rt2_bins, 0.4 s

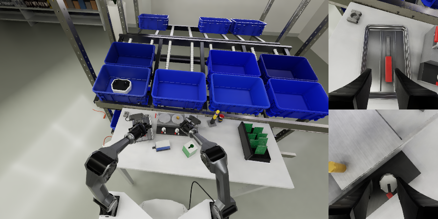R 468 -161 44, 40 -27 -87, -61 -79 -4, 39. L 431 191 119, 57 16 -80, 27 -96 0, 38. Camera -57 22 953, 62 1 -79, 6 -100 3

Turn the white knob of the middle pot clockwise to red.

0 120 135 142 129 127 129 155 128 128 128 128 128 128 156
